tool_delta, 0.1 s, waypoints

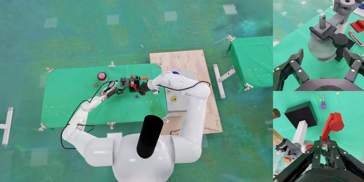R 19 1203 385, -38 92 11, -25 1 -97, 12. L -132 1260 466, 53 55 64, 76 2 -65, 93. Camera 1415, 0 95 30, 100 0 0

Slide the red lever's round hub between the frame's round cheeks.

R487497499502498499488 L500501500500500499499
